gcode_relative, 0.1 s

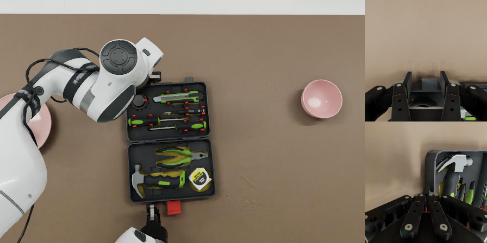R 327 69 29, 50 3 -87, 87 5 50, 0. L 703 119 27, 17 1 -99, 6 -100 0, 47. Camera 439 7 869, 16 -2 -99, -1 -100 2

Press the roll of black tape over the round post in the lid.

T1 G91 G1 X0.0 Y0.0 Z0.0 A0.0 B0.0 C0.0 S0.0
T2 G91 G1 X0.1 Y-0.5 Z0.1 A0.0 B0.0 C0.0 S46.3
